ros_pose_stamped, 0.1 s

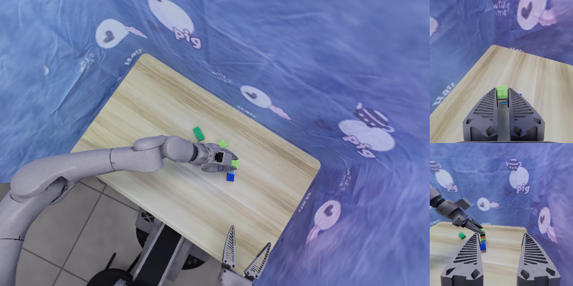R 359 -248 254, 94 2 -34, 1 -100 -2, 119. L 561 -108 116, 17 -61 -78, -96 -28 0, 30. Camera 498 -51 1012, 11 5 -99, 43 -90 0
right_pose: {position: {x: 0.3590, y: -0.2476, z: 0.2543}, orientation: {x: -0.819, y: 0.001, z: -0.574, w: 0.013}}
right_gripper: {position: 0.1186}
left_pose: {position: {x: 0.5608, y: -0.1076, z: 0.1164}, orientation: {x: 0.754, y: -0.565, z: 0.266, w: 0.203}}
left_gripper: {position: 0.0304}

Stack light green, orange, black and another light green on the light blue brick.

left_pose: {position: {x: 0.5620, y: -0.1014, z: 0.1114}, orientation: {x: 0.754, y: -0.565, z: 0.266, w: 0.203}}
left_gripper: {position: 0.0242}
